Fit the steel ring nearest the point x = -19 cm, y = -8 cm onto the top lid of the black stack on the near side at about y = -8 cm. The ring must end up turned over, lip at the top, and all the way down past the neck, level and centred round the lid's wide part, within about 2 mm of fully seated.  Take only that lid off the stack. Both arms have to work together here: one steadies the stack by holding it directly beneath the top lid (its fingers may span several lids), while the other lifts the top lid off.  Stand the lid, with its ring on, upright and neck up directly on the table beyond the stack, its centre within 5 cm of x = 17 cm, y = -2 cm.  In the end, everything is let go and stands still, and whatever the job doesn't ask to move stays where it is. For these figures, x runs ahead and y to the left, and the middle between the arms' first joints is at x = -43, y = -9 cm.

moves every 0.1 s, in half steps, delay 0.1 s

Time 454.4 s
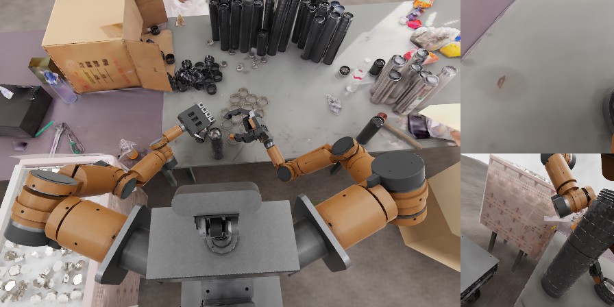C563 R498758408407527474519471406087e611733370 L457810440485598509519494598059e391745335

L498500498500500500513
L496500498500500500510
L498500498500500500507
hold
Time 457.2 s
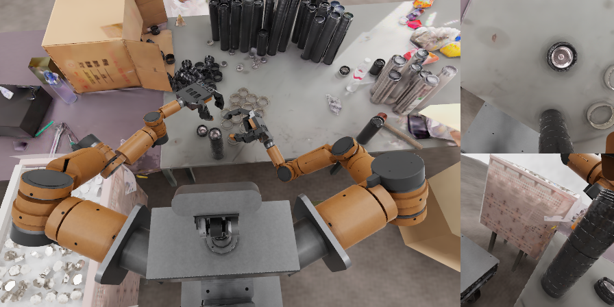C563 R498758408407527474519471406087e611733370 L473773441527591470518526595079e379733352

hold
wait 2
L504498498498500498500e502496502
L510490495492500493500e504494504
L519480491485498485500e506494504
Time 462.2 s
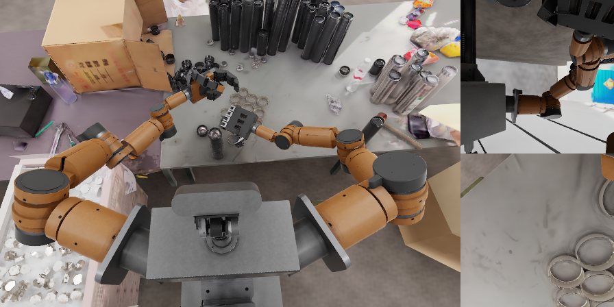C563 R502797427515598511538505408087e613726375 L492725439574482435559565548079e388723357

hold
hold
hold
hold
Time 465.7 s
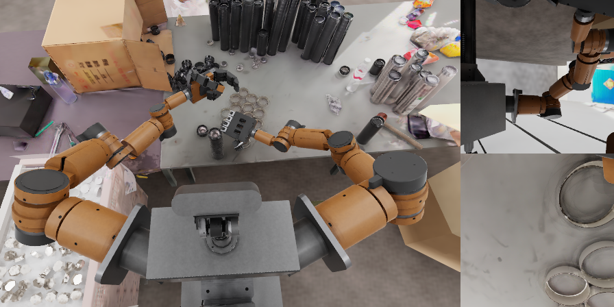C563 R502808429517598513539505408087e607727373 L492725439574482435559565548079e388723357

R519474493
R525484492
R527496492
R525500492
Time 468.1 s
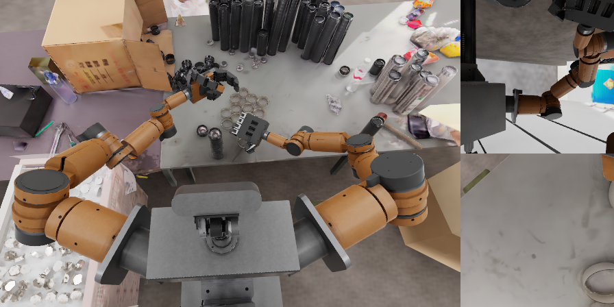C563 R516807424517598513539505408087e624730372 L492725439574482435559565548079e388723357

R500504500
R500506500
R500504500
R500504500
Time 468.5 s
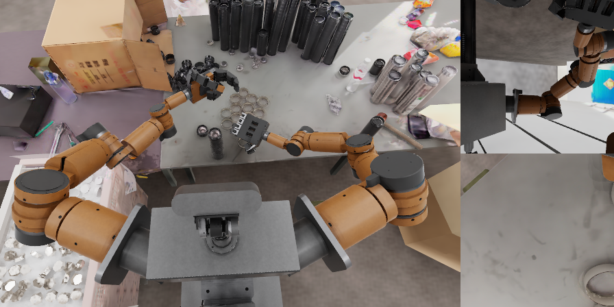C563 R516808424517598512539505408087e624730372 L492725439574482435559565548079e388723357

R500504500
R500504500
R500504500
hold
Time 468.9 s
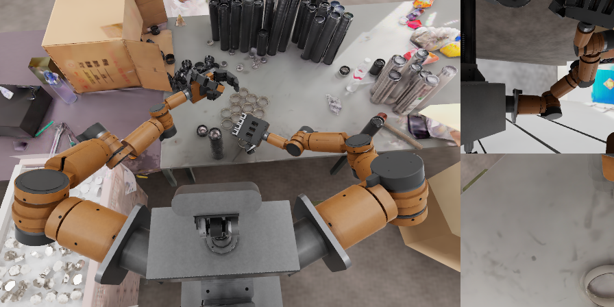C563 R517809424517598512539505408087e623730372 L492725439574482435559565548079e388723357

hold
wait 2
R498502498
R498502498
R500504498
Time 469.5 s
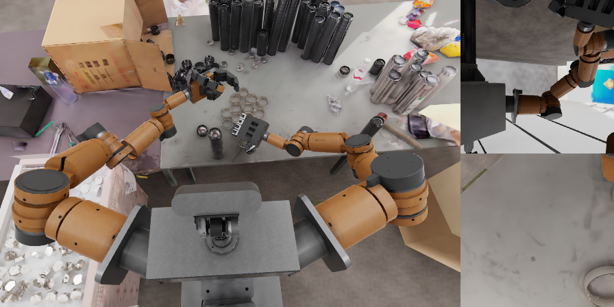C563 R516809424517598513539505408087e623730372 L492725439574482435559565548079e388723357

R500504496
R500504498
R500504500
R500506500
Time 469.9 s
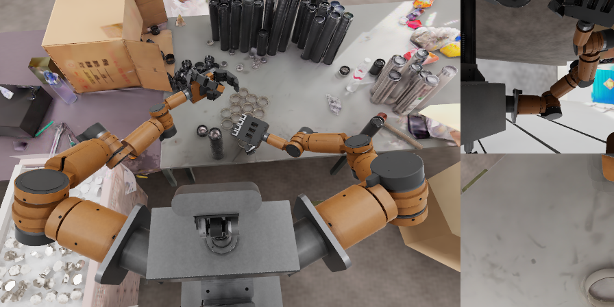C563 R516810424517598512539505408087e623730372 L492725439574482435559565548079e388723357

hold
R500502500
R500504500
R500504500
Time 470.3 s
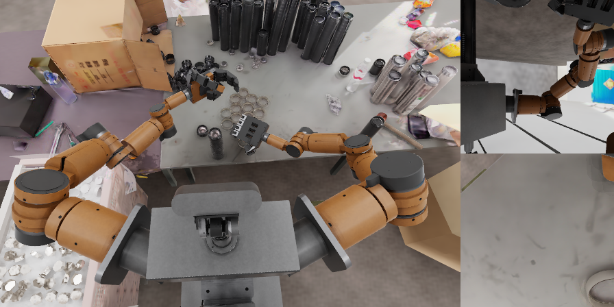C563 R516811424517598513539505408087e622731372 L492725439574482435559565548079e388723357

R500504500
R500504500
R500504500
R500504498
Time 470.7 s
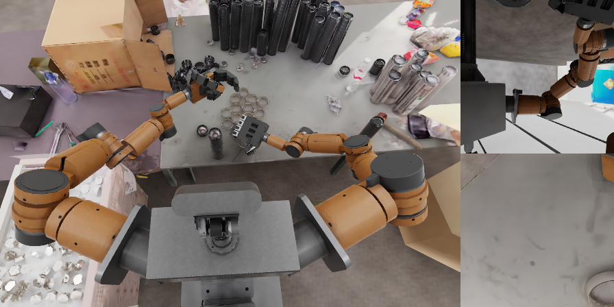C563 R516811424517598513539505408087e622731372 L492725439574482435559565548079e388723357

R500500500
R500500500
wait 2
R498500502500500500492
R498498502500500500492
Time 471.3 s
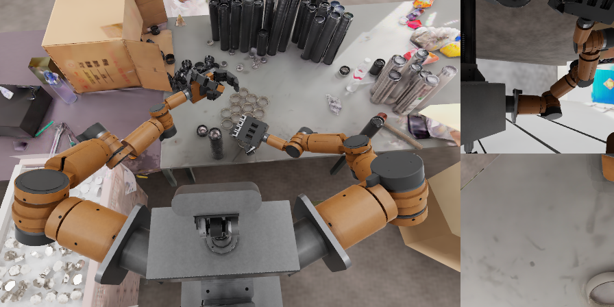C563 R516812424517598513539505408083e621731372 L492725439574482435559565548079e388723357

R498500502500500500494
R496502504500500500494
R498502502500500500491
R498504500500500500493
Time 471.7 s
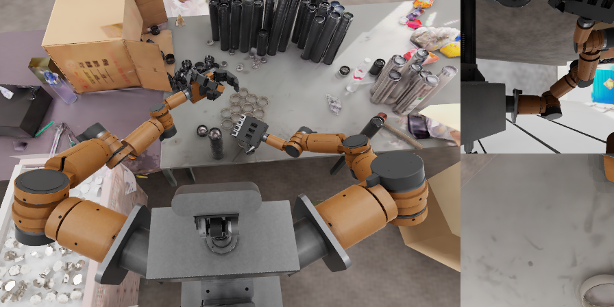C563 R516812424517598513539505408069e621731372 L492725439574482435559565548079e388723357

R500504500500500500492
R500502500500500500495
R500502500500500500492
R500500502500500500495
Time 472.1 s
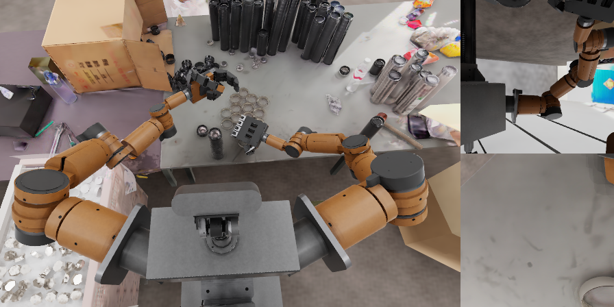C563 R516812424517598513539505408056e620731372 L492725439574482435559565548079e388723357

hold
hold
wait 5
R500496500
R500490500
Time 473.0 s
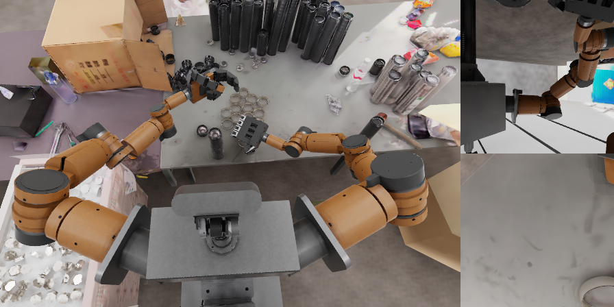C563 R516812424517598513539505408052e621731372 L492725439574482435559565548079e388723357

R500474500
R500462500
R500452500
R500444500
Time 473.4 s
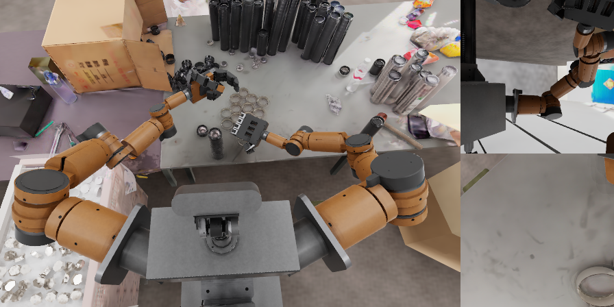C563 R516806424517598513539505408052e624730372 L492725439574482435559565548079e388723357

R500436500
R500430500
R500460500
R500490500
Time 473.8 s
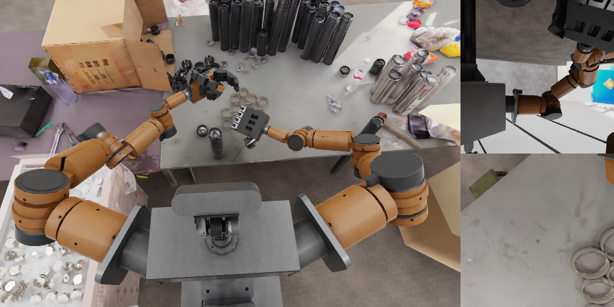C563 R516793424517598513539505408052e629729372 L492725439574482435559565548079e388723357

hold
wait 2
R501492508502502504500e502502498
R504468528509510513500e510504495
R512438553516516525500e521508490
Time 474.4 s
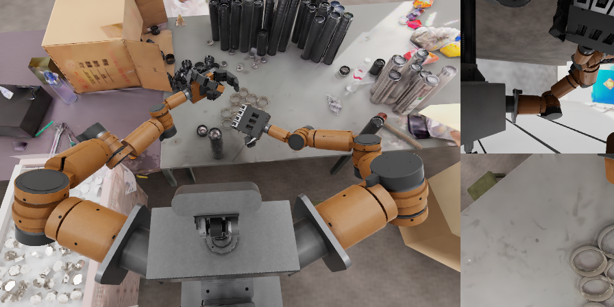C563 R516791426514598514537508407052e630729372 L492725439574482435559565548079e388723357

R521412562521518536500e529510484
R531392565527518540500e533512482
R534386549529514540500e534510480
R538392535527508536500e531508482
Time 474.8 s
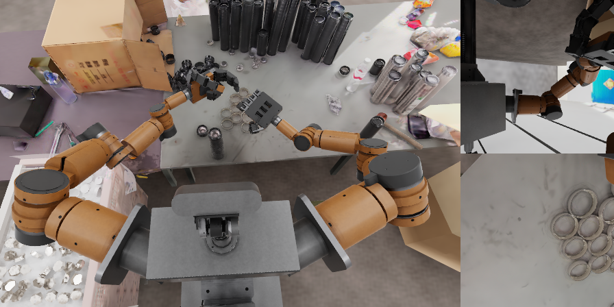C563 R520770439490594531519533407052e636731369 L492725439574482435559565548079e388723357

R533414518522504530500e525506486
R523446510515502517500e515504491
R508482501506500506500e506502496
hold
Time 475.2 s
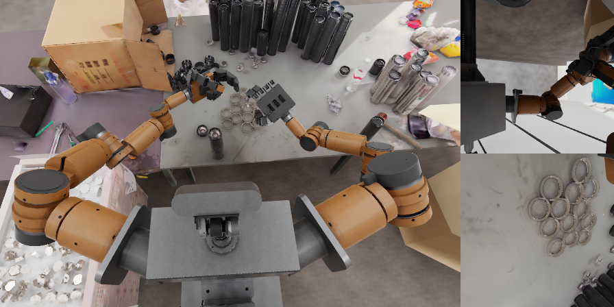C563 R526754442474586544510548413052e640732366 L492725439574482435559565548079e388723357

hold
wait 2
R494490502502502504500e494504500
R480462502509502515500e476512498
R460428497520500526500e456520497
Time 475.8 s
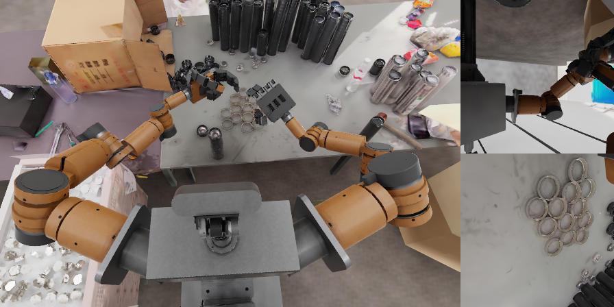C563 R525752442471584546507550414052e639733366 L492725439574482435559565548079e388723357

R451406488526500534500e438526493
R450398472527498540500e429528489
R453402458527496540500e427526485
R460416451524496534500e431522485
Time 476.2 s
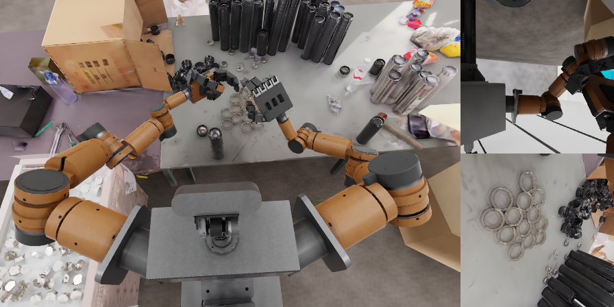C563 R515731438451563560492566425052e627738364 L492725439574482435559565548079e388723357

R469438454518496527500e445516486
R482464469511496517500e465508489
R493488487504498506500e488502497
hold
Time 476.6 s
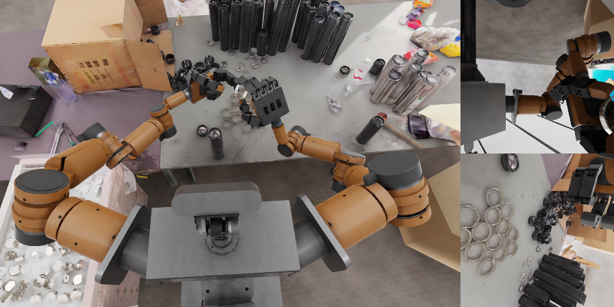C563 R510720431440547565483572432052e617741362 L492725439574482435559565548079e388723357

hold
hold
hold
L519492487e504502496
L555476466e509506493
